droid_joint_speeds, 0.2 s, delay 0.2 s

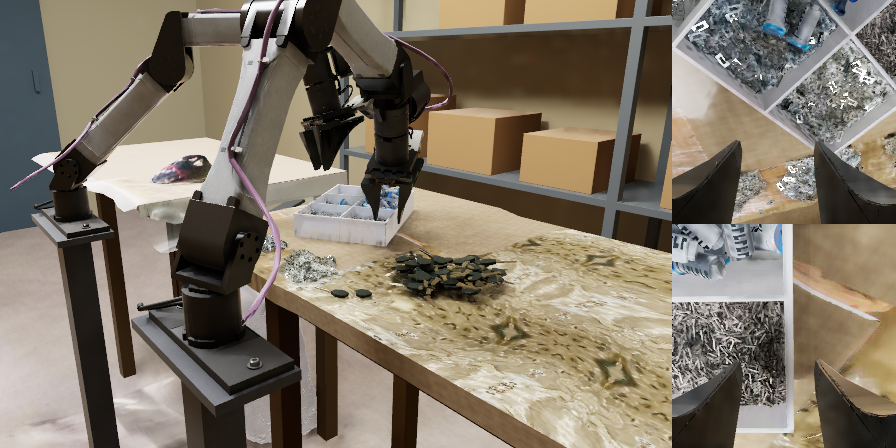R joints 19 119 92 -43 -7 -12, 415 -148 49, 28 21 -94, 53 -85 -4, 39. L joints -34 137 139 -76 4 -24, 390 5 120, 17 -20 -96, -20 -96 16, 39. Camera -233 -812 310, 60 75 -29, 78 -62 0

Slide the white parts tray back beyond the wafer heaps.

[0.00, 0.00, 0.00, 0.00, 0.00, 0.00, 0.54, -0.31, -0.18, -0.40, -0.03, -0.39, -1.40, 0.54]
